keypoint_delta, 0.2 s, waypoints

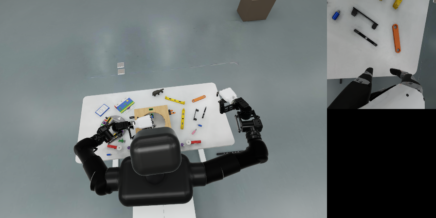R 361 981 628, -25 93 27, -22 -33 92, 31, tips -3 139 200, -2 174 212, -19 118 166, -41 123 160, -62 131 156. L -86 1108 472, 54 84 4, 82 -53 21, 15, tips 13 122 200, 15 159 215, 27 115 170, 49 119 164, 70 124 158. Camera 1151, -1 87 49, 100 1 0

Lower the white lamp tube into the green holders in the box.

R500500500499498504501501496t500500500i500500500 L500502500487508497511493503i500500500
